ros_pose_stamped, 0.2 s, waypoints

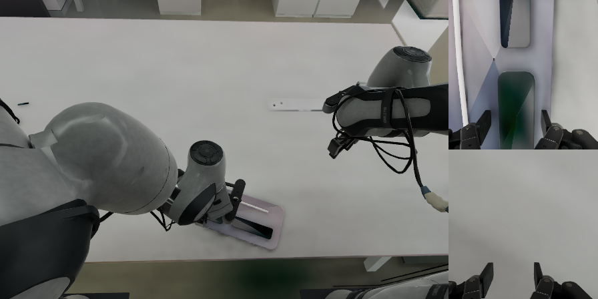R 430 -384 169, 0 0 -100, 50 -87 0, 55. L 300 15 20, 0 0 -100, -94 35 0, 66. Camera -1 3 846, 54 -5 -84, -2 -100 4
right_pose: {position: {x: 0.4298, y: -0.3837, z: 0.1694}, orientation: {x: -0.966, y: -0.259, z: 0.000, w: 0.001}}
right_gripper: {position: 0.0548}
left_pose: {position: {x: 0.3000, y: 0.0154, z: 0.0204}, orientation: {x: -0.572, y: 0.820, z: 0.001, w: 0.002}}
left_gripper: {position: 0.0662}

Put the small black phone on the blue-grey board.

right_pose: {position: {x: 0.4298, y: -0.3838, z: 0.1694}, orientation: {x: -0.966, y: -0.259, z: 0.000, w: 0.001}}
right_gripper: {position: 0.0549}
left_pose: {position: {x: 0.3012, y: 0.0171, z: 0.0513}, orientation: {x: -0.572, y: 0.820, z: 0.001, w: 0.002}}
left_gripper: {position: 0.0654}
